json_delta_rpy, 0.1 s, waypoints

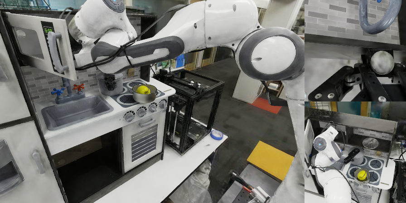R 812 377 743, 81 26 -53, -31 95 0, 31. Camera 91 531 904, 65 -59 -48, -65 -76 5

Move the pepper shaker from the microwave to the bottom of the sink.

{"arm": {"position": {"x": 0.6, "y": -0.9, "z": -0.9}, "rotation": {"roll": -0.4, "pitch": 0.5, "yaw": 0.1}, "grip": 0.00}}
